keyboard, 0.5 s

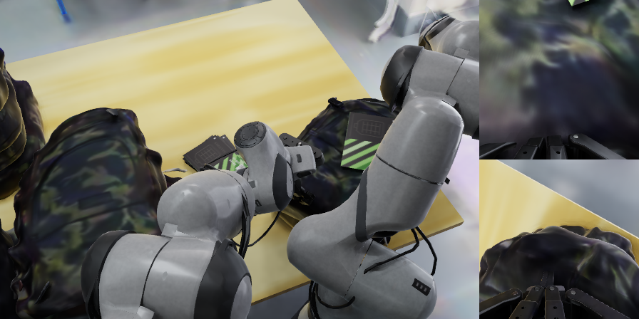R 506 1033 926, -31 94 15, 70 33 -63, 0. L 156 1040 632, 39 91 12, 71 -22 -67, 0. Camera 1252, 0 81 59, 100 0 0

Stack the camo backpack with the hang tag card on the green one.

R> d7 f10 w1 e1 l1 x1 L> a2 f9 s3
